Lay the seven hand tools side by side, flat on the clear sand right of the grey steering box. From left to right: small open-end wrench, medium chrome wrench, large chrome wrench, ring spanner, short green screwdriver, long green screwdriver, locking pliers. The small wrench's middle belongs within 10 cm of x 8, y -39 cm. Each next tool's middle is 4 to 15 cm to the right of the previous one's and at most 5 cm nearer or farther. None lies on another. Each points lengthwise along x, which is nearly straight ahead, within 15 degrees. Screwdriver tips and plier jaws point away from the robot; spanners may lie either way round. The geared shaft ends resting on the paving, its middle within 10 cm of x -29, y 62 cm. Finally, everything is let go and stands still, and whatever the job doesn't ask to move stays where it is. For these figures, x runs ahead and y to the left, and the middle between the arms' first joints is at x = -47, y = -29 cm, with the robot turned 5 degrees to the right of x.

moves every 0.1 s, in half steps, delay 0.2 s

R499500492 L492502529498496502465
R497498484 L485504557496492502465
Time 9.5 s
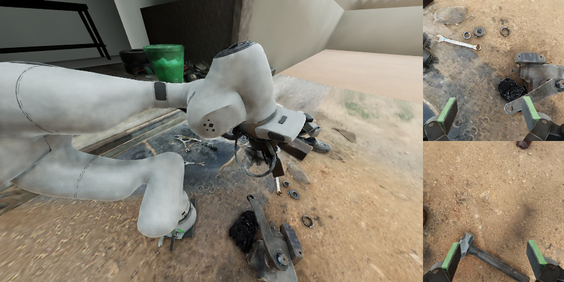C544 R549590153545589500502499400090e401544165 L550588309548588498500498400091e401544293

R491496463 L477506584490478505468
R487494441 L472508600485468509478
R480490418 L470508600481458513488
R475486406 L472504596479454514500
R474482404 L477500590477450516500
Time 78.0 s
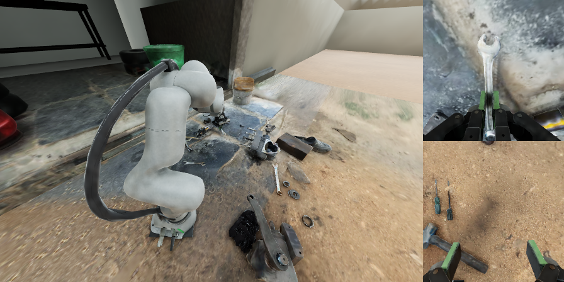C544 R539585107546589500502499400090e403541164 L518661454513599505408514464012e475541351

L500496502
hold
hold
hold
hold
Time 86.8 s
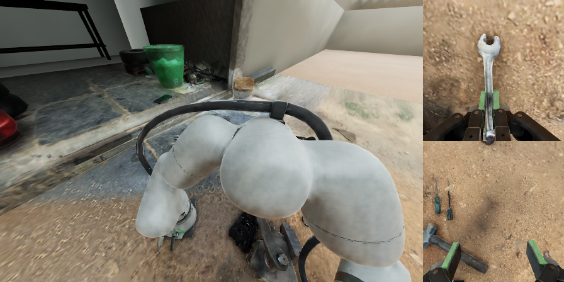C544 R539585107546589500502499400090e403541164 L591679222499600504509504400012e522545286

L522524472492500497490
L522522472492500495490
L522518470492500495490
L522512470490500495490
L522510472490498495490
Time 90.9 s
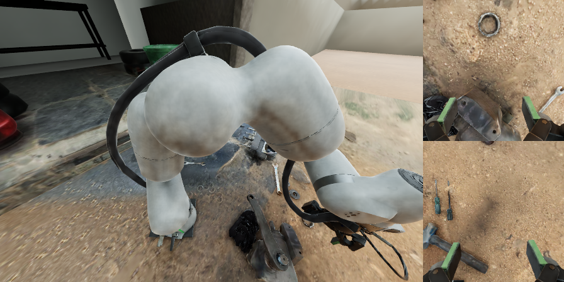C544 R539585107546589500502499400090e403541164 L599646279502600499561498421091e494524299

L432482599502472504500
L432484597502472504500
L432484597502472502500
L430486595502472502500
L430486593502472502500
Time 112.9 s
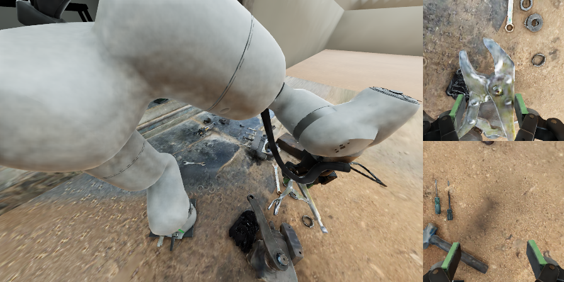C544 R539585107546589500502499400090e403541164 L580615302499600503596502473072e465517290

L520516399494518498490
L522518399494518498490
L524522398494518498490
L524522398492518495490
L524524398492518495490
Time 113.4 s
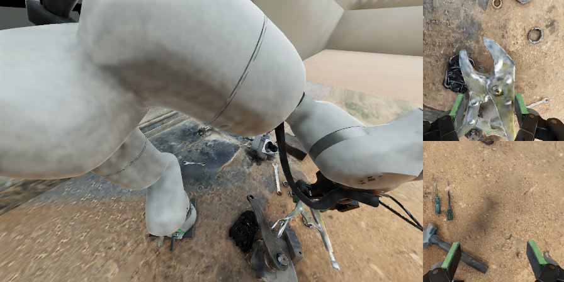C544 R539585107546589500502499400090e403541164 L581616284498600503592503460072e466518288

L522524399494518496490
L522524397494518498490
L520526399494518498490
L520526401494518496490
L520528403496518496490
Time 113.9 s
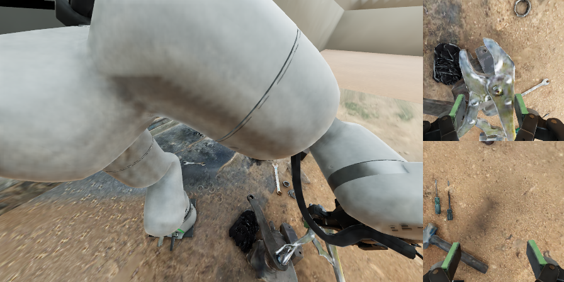C544 R539585107546589500502499400090e403541164 L582621263498600501584502447072e471518288

L520528405498520496490
L518530403498520496490
L518530403496520496490
L518532403496518498490
L516534403496518498490
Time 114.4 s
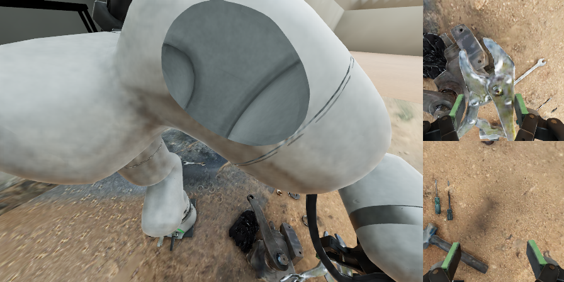C544 R539585107546589500502499400090e403541164 L583625245499600501576502435072e478519287

L516534401496520498490
L516534399496520498490
L514534399496520498490
L512534397496520498490
L512536397494520498490
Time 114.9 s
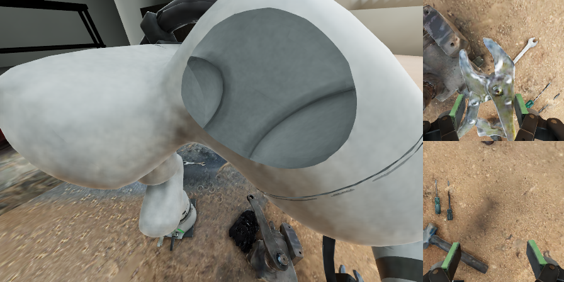C544 R539585107546589500502499400090e403541164 L583630230499600502567502426072e487522286

L510536396494520498490
L508536396494520498490e558530475
L506536396494520498490e556532472
L506538396494520498490
L506538396494520498490
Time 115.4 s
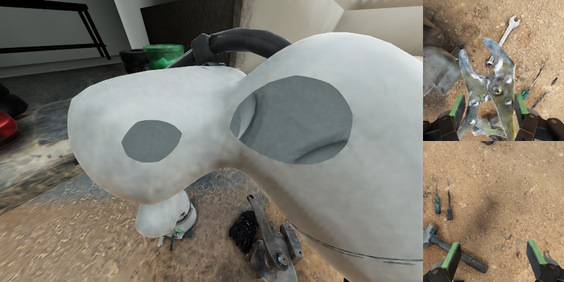C544 R539585107546589500502499400090e403541164 L582637211499600502555502417072e497527282

L508538398494518498490
L508540398494518498490
L508540396494520500490
L506540396494520500490
L506540396496520500490
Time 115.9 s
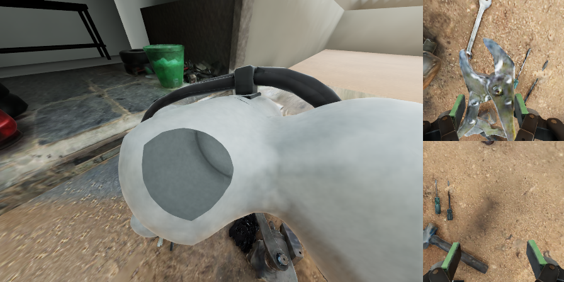C544 R539585107546589500502499400090e403541164 L581643195500600502544502410072e505533277

L504540398496520500490
L502540398496520500490
L500540400498518502490
L500540402498518502490
L500540404498518502490
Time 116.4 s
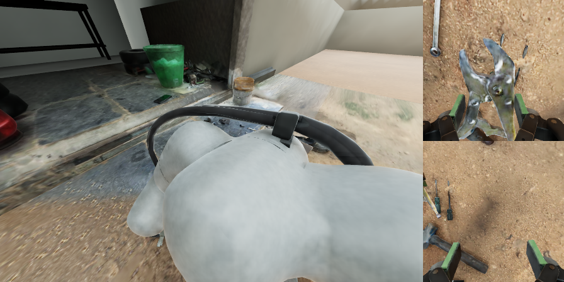C544 R539585107546589500502499400090e403541164 L580651176501600501531500405072e514543267

L500542404498518502490
L500544404500516502490
L502544404500516504490e516578427
L502546404498514504490
L502548402498512504490
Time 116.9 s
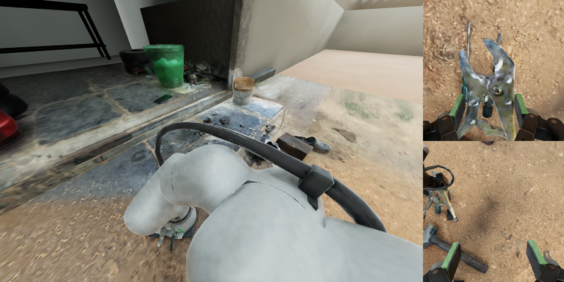C544 R539585107546589500502499400090e403541164 L578658161501600501524501403072e517554258

L498548404498510504490
L499554406498508504490
L501558410498508504490
L505558416496506502490
L507546434496506502490
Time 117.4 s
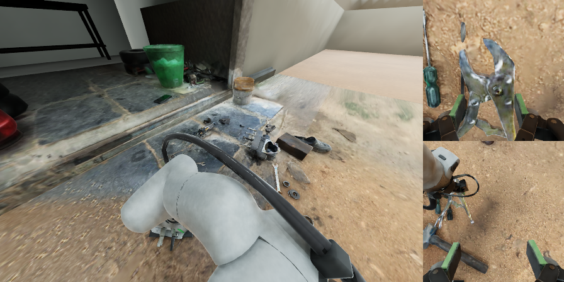C544 R539585107546589500502499400090e403541164 L577668146501600502520501402072e518568245

L508544448496504502490
L509538461498504502490
L509534469498504502490
L508528473498506502490
L506526478496506502490
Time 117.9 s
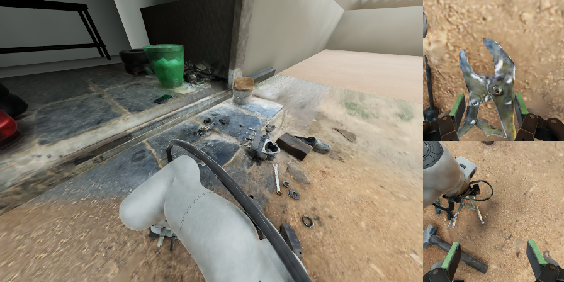C544 R539585107546589500502499400090e403541164 L576677137501600502520501402072e516582238

L505522484496506502490
L505520488498506502490
L505518490498506502490
L503512490498506502490
L501514492496506502490
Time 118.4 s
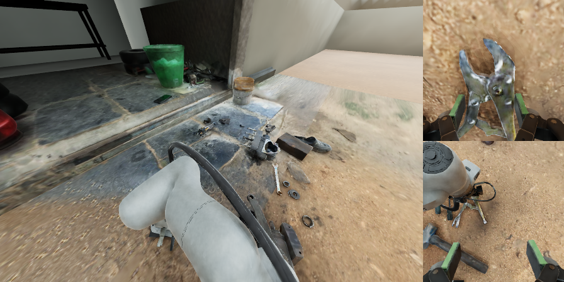C544 R539585107546589500502499400090e403541164 L577682135501600502520501402072e515588235

L500514494498506502490
L500512494498504502490
L500512494498504502490
L500510494
L498508494498504502490
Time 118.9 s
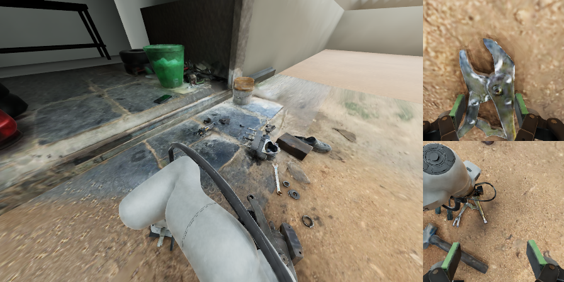C544 R539585107546589500502499400090e403541164 L577683135501600501520501402072e515590234

L498506496498506502490
L498504496
L498502498
L498502498
L496502498
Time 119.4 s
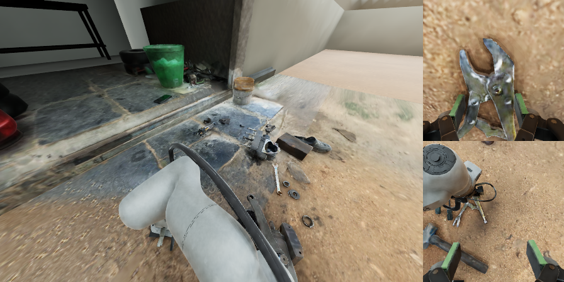C544 R539585107546589500502499400090e403541164 L577684135501600501518501402072e515591234

L496502498
L496502500
L496502500
L496502500
L496502500
L496502500
L496502500
L496502500
L496502500
L496502500
L496502500
L496502500
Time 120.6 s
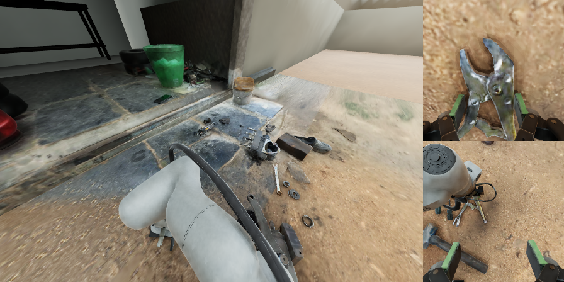C544 R539585107546589500502499400090e403541164 L577684135501600501517500402072e515592234

hold
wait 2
L498504500500500500518
L498508500500500500518
L498506500500500500518
L502504502500500500512
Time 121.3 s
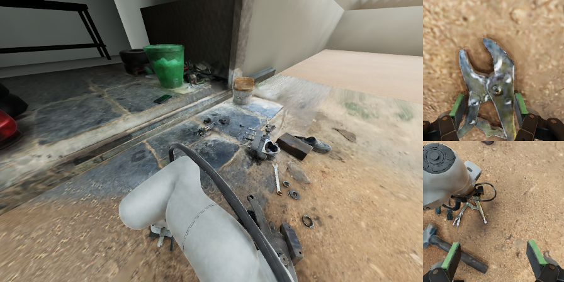C544 R539585107546589500502499400090e403541164 L577684134500600500517500402078e515591234

L507458515
L512414525
L513386561
L512374597
L510380631504496494480
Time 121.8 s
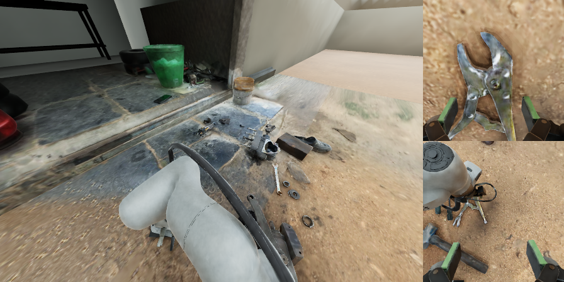C544 R539585107546589500502499400090e403541164 L576679134498600498518498402090e516586237

L503418615506496494480
L496432628506496494482
L491438634504494494493
L493432644504492494500
L496444620504492494500
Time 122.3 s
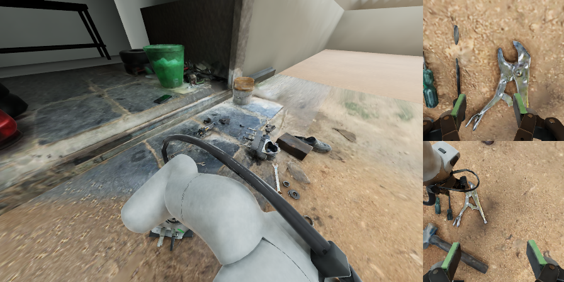C544 R539585107546589500502499400090e403541164 L578662150497600498518499402070e519565250

L497460588505494492500e466414549
L496480554503496492500e470444526
L496492530503498492500
L504498522503498492500
L512496521501498492500
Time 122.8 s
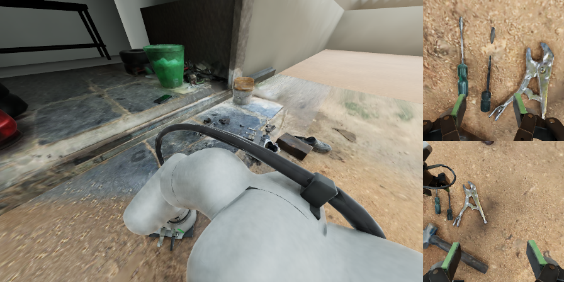C544 R539585107546589500502499400090e403541164 L576656162497600500521500402070e517551259

L513492517500498494500
L509490511
L504492504
L500496498
L498500496
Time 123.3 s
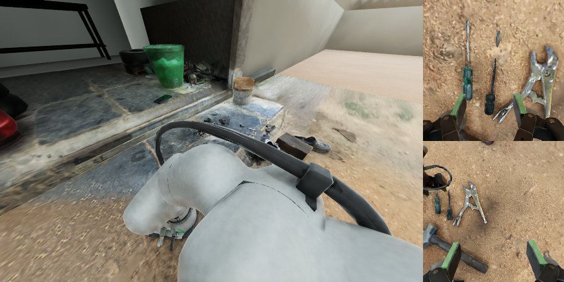C544 R539585107546589500502499400090e403541164 L578655165500600500522500402070e516549260

L498504496
L500504498
L502504498
L502504498
L502504496
L500504496
L500502496
L500502496
L500502496
L502502496
L502502496
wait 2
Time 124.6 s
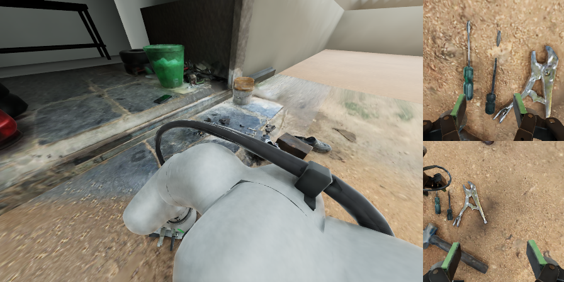C544 R539585107546589500502499400090e403541164 L578655165500600500522500402070e515549260

hold
L502498496
hold
L501476536500498500500
L500454576500494500500
L500442602502494500500
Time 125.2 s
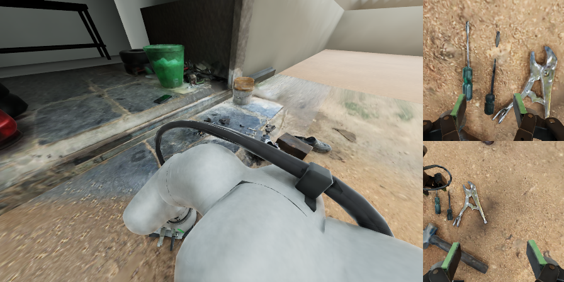C544 R539585107546589500502499400090e403541164 L578655165500600500522500402070e515548261

L496436620502494498500
L488438621504494498500
L478442619504494498500
L475448616504494498500
L475450614504496496500
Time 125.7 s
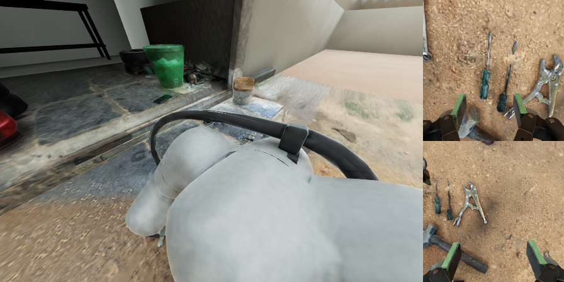C544 R539585107546589500502499400090e403541164 L582645181499600499527499404070e510539270

L477454617502496496500
L479454617502494496500
L478456619502494496500
L478458619504494496500
L479460617504494496500
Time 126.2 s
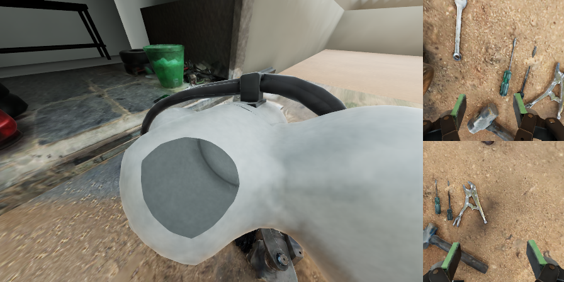C544 R539585107546589500502499400090e403541164 L582637197498600498530499405070e502531277

L479460617504494496500
L479462617504494496500
L478464619504494496500
L478466621504492496500
L476468622504492498500
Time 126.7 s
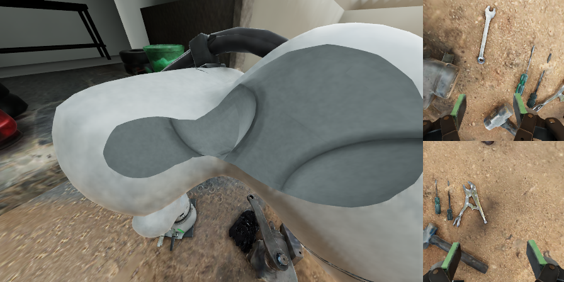C544 R539585107546589500502499400090e403541164 L582630213499600498533498406070e492524283

L476468622504492498500
L474470622506492498500
L472472622506492498500
L470474622506492500500
L468474622506492502500
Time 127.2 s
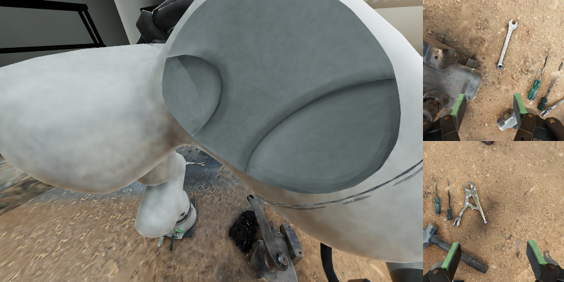C544 R539585107546589500502499400090e403541164 L583624232501600498537497407070e482520286

L468476622506492502500
L468478620504494502500
L467482618504494502500
L465484618504492502500
L465486618504492504500
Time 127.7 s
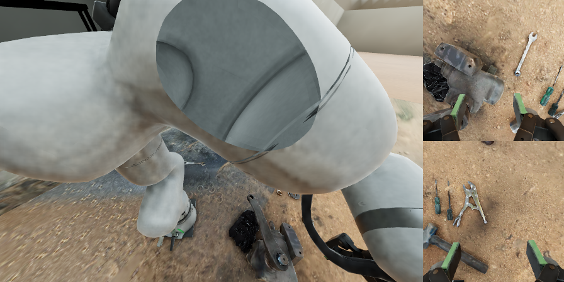C544 R539585107546589500502499400090e403541164 L584620251502600498541498409070e474518288

L465488616504492504500
L465490614502492504500
L465494612502492504500
L463494609502492504500
L463498607502492504500
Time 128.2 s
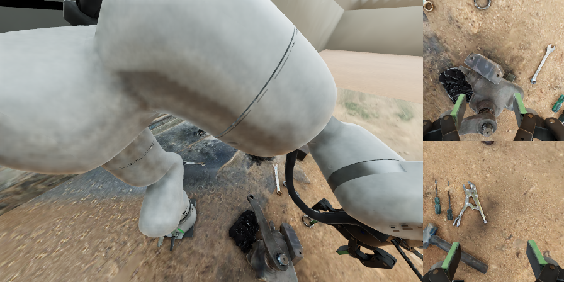C544 R539585107546589500502499400090e403541164 L584618272502600499545498411070e469518290

L463500607502492504500
L463502607502492504500
L463504607502494504500
L463508607502494504500
L464510605504494504500
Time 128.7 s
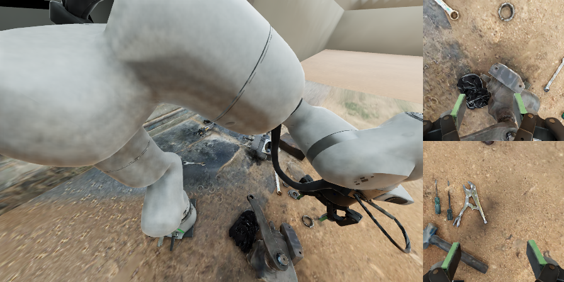C544 R539585107546589500502499400090e403541164 L583618289502600499549498413070e467517292

L462510605504492502500
L462510605504494502500
L461512607506494502500
L459512609506494500500
L457514607506494500500
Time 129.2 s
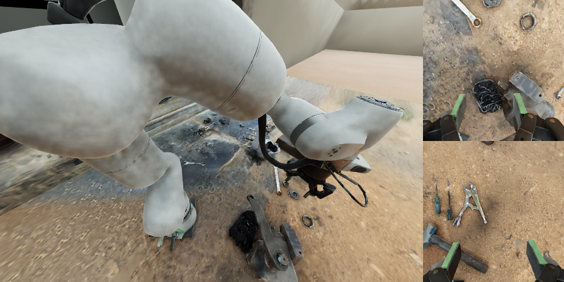C544 R539585107546589500502499400090e403541164 L581620307501600497553497415070e467517294

L458516605506494500500
L454516605506494500500
L452516602506494500500
L452516600506494500500
L450518600506496500500
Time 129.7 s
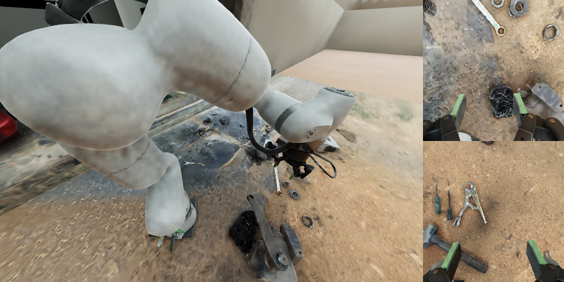C544 R539585107546589500502499400090e403541164 L576622328501600498557498418070e467517296

L448518598504496500500
L446518598504496502500
L444520596504494502500
L444520596506494502500
L444522594506494502500
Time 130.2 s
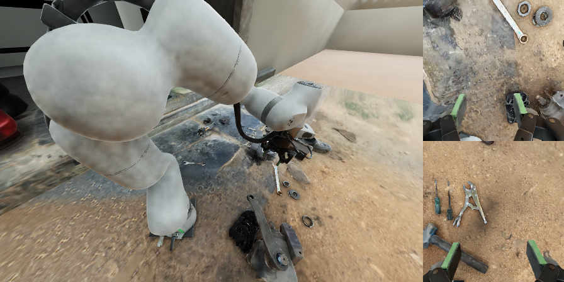C544 R539585107546589500502499400090e403541164 L570623344501600498560497420070e466517298

L441522592504494502500
L439522589504496502500
L437522589504496502500
L437520589504496502500
L435520587504494502500
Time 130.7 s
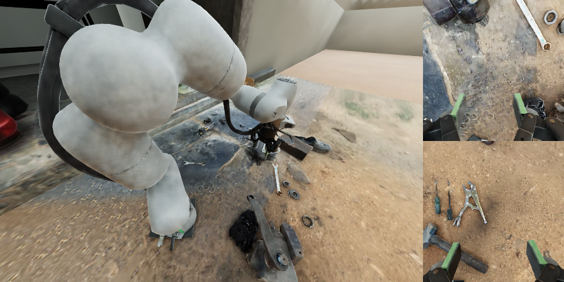C544 R539585107546589500502499400090e403541164 L562626362502600498563498423070e467518301

L435520587504494504500
L435518585504494504500
L435518585504496504500
L435516587504496504500
L435516587504496504500
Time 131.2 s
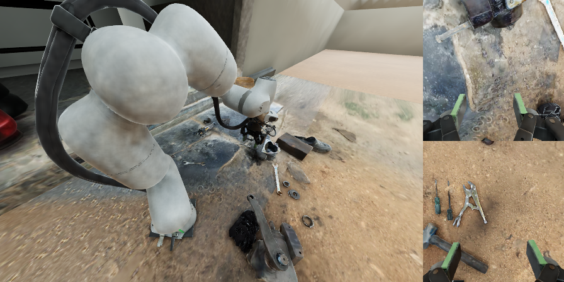C544 R539585107546589500502499400090e403541164 L551629378502600499567498425070e468518304

L433516587502494504500
L433516585502494504500
L433516585502494504500
L433516583502494504500
L433516581
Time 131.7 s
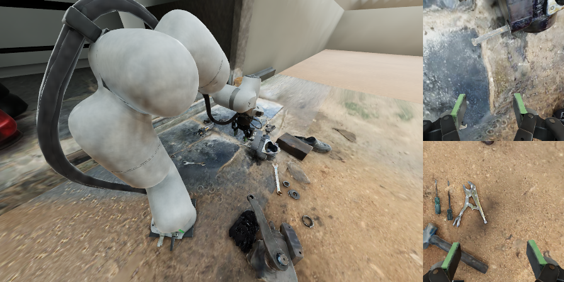C544 R539585107546589500502499400090e403541164 L542630392502600499569498428070e469518308

L434516579500496502500
L434516579500494502500
L436516577500494500500
L436518575500492500500
L436518575498492500500
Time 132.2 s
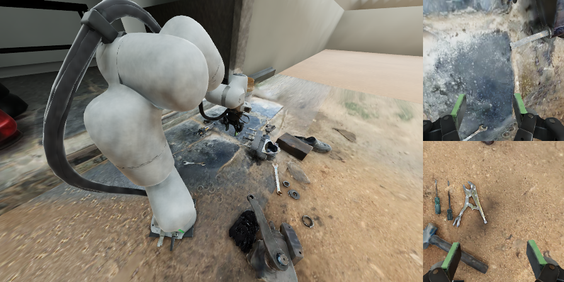C544 R539585107546589500502499400090e403541164 L529633408501600501572500430070e472520313

L436518575498494500500
L438518577498494502500
L438520577498494502500
L438520577498492502500
L436522575498494502500
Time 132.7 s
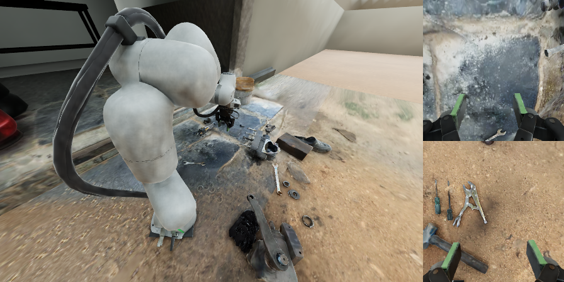C544 R539585107546589500502499400090e403541164 L517635423501600501575500433070e476522320

L436522575498494502500
L436522575496494500500
L436524575496494500500
L434526575496496502500
L434526573496496502500
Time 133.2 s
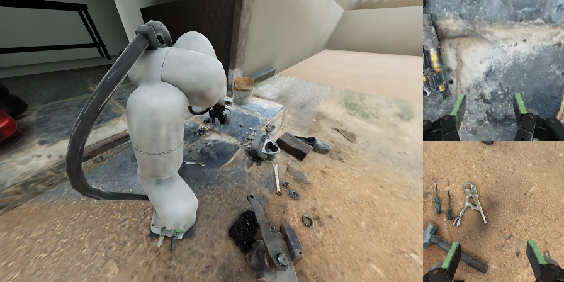C544 R539585107546589500502499400090e403541164 L507638436501600502577501436070e480526328

L436528571494496502500
L438528569494498502500
L443528562494498502500
L454524547492498501500
L463524533492498499500
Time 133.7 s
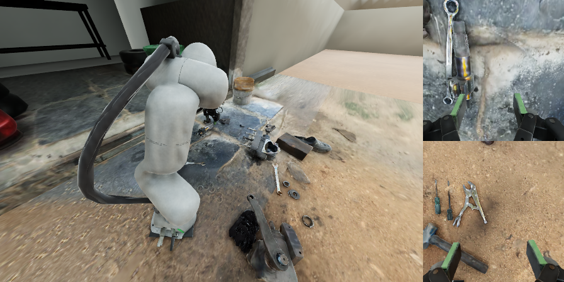C544 R539585107546589500502499400090e403541164 L496643450500600503578502437070e483532337

L472524524492498499500
L477524516492500499500
L479520510492500499500
L483518507492498497500
L486514503492498497500
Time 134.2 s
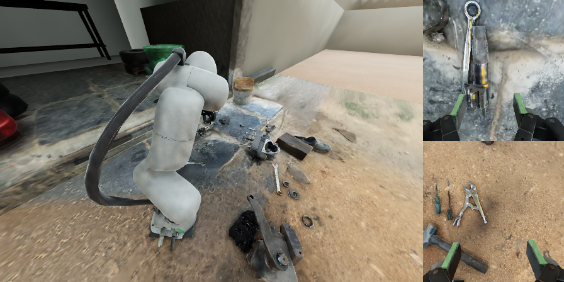C544 R539585107546589500502499400090e403541164 L491648458499600503578503437070e484538344

L486512501492498497500
L486512501492498497500
L486512501492498497500
L486508497494500498500
L491504493494500498500
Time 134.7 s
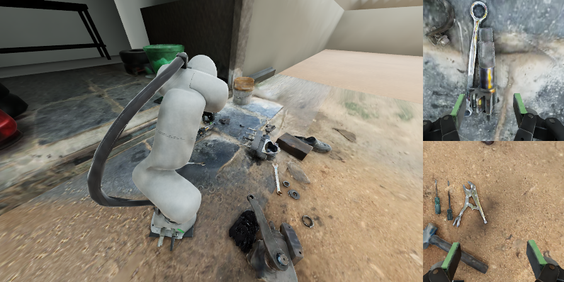C544 R539585107546589500502499400090e403541164 L489651460499600503578502437070e484540347

L493500491494498498500
L495498490494498498500
L495498490494498498500
L495500490494498498500
L495500490494498498500
L497498492
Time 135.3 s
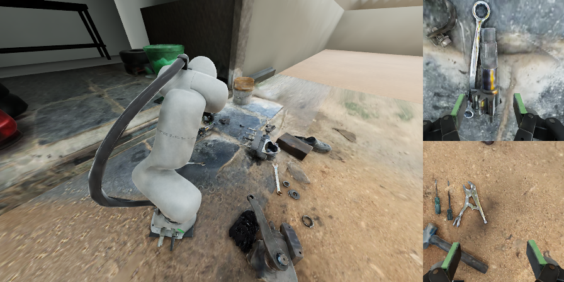C544 R539585107546589500502499400090e403541164 L489651460499600502578502437070e484541348

L498498494
L500498496
hold
hold
hold
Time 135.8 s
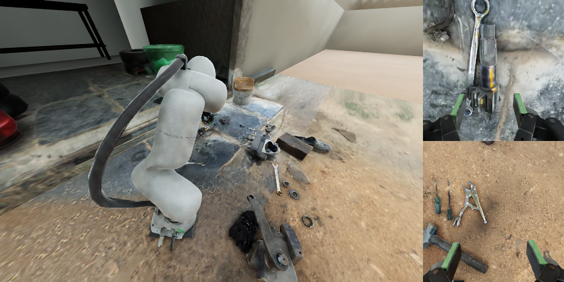C544 R539585107546589500502499400090e403541164 L488651459500600500578500438070e484541348

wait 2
L498522504511500513488
L495544508522500526488
L495560508529500534490
L494568504531500541500
L494564502531500539500
L490558503529498536500
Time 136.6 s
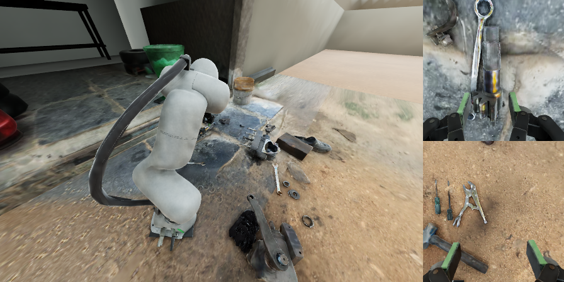C544 R539585107546589500502499400090e403541164 L489659460487599510576517437058e489542347

L488548505524498526500
L487540507517498517500
L487530509513500511500
L485522511511500507500
L487516509511500507500
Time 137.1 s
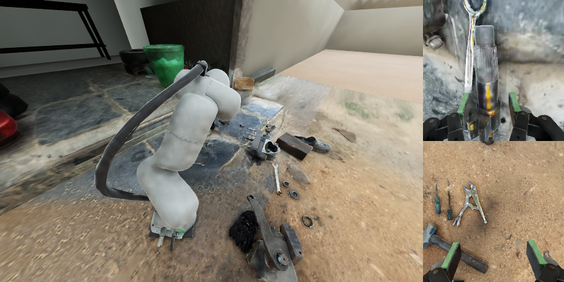C544 R539585107546589500502499400090e403541164 L488668460476596518574529439058e496546347

L491514507510498505500
L493512507510498505500
L493512507510500505500
L495510508510500505485
L495508508508500505485
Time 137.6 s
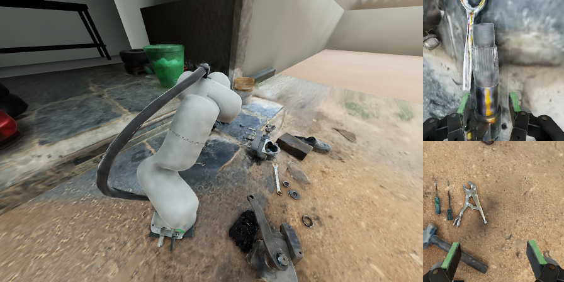C544 R539585107546589500502499400090e403541164 L488670460475595518574531439058e497547348

L496504506508500505460
L497502508508500503460
L497502508508500503460
L502504504508500503465
L502504502508500503466
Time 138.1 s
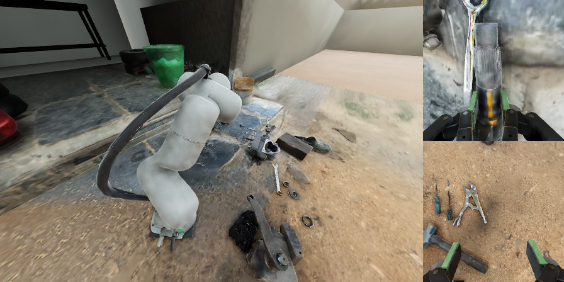C544 R539585107546589500502499400090e403541164 L487670460475595519573531440034e497547348

L502504502506500502466
L502504502506500500466
L502504502
L502504502
L502504502
